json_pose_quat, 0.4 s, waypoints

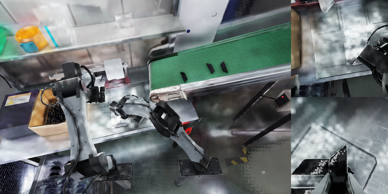R 321 58 30, 40 -46 -79, -74 -67 1, 20. L 270 279 311, 46 2 -89, 3 -100 -1, 98. Camera -150 43 917, 55 -1 -83, -5 -100 -2
{"right": {"position": [0.321, 0.058, 0.030], "rotation": [0.137, 0.865, -0.383, 0.294], "gripper": 0.020}, "left": {"position": [0.270, 0.279, 0.311], "rotation": [0.007, -0.971, -0.014, -0.239], "gripper": 0.098}}

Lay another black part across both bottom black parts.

{"right": {"position": [0.321, 0.056, 0.022], "rotation": [0.145, 0.865, -0.381, 0.293], "gripper": 0.033}}
